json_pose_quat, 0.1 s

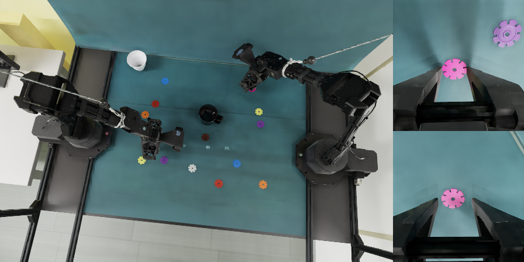R 285 -181 29, 2 1 -100, 74 -68 1, 42. L -12 194 12, 0 -1 -100, -100 1 0, 31. Camera -217 17 1048, 26 2 -97, 11 -99 1
{"right": {"position": [0.285, -0.181, 0.029], "rotation": [0.001, 0.915, 0.402, 0.013], "gripper": 0.042}, "left": {"position": [-0.012, 0.194, 0.012], "rotation": [0.003, 0.703, -0.711, 0.001], "gripper": 0.031}}

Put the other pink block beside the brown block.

{"right": {"position": [0.280, -0.184, 0.021], "rotation": [0.002, 0.915, 0.403, 0.001]}, "left": {"position": [-0.013, 0.195, 0.009], "rotation": [0.000, 0.703, -0.711, -0.002], "gripper": 0.027}}
